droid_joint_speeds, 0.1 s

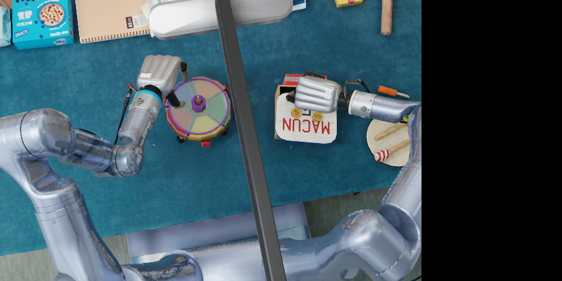R joints 45 -76 -17 -53 -115 76 -15, 418 -273 89, 35 -6 -94, 19 98 1, 52, tips -12 94 129, -22 135 148, -29 85 92, -45 83 82, -60 78 70. L joints -100 -61 7 -120 4 58 16, 417 44 221, -12 -47 -87, 96 -27 2, 49, tips -1 88 123, 15 128 146, 19 66 66, 34 65 59, 50 71 53. Camera -5 43 1221, 28 -4 -96, -15 -99 0

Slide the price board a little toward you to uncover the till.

[0.01, 0.05, 0.00, -0.07, -0.01, -0.02, -0.02, 0.48, 0.000, 0.000, 0.000, 0.000, 0.000, 0.000, 0.000, 0.000, 0.000, 0.000, 0.000, 0.000, 0.000, 0.000, 0.000, 0.00, 0.00, 0.00, 0.00, 0.00, 0.00, 0.00, 0.42, 0.000, 0.000, 0.000, 0.000, 0.000, 0.000, 0.000, 0.000, 0.000, 0.000, 0.000, 0.000, 0.000, 0.000, 0.000]
